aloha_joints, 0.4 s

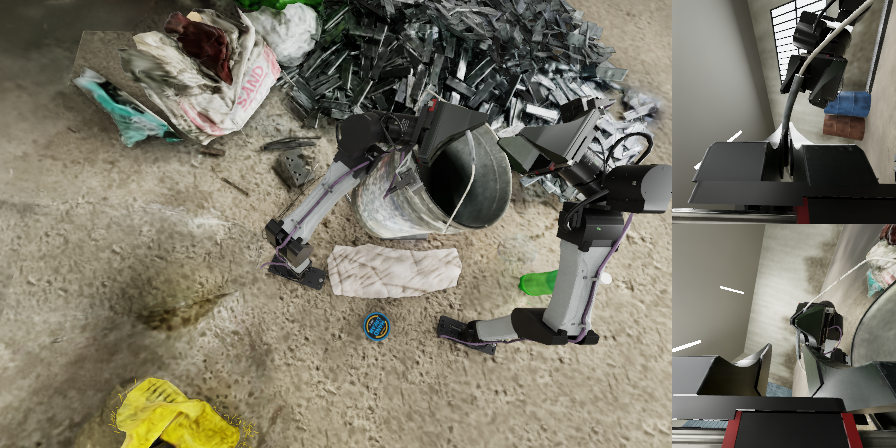R joints 20 100 131 -5 -53 104, 297 -32 641, 23 94 26, 18 22 -96, 45. L joints -23 93 107 35 64 61, 302 36 639, -7 -94 34, 27 -35 -90, 4. Camera -59 170 1058, 25 7 -97, 34 -94 2
[-0.396, 1.617, 1.874, 0.611, 1.110, 1.061, 0.05, 0.353, 1.742, 2.282, -0.090, -0.930, 1.818, 0.52]

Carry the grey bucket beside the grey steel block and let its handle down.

[-0.393, 1.611, 1.871, 0.611, 1.113, 1.047, 0.00, 0.353, 1.742, 2.282, -0.090, -0.930, 1.818, 0.51]
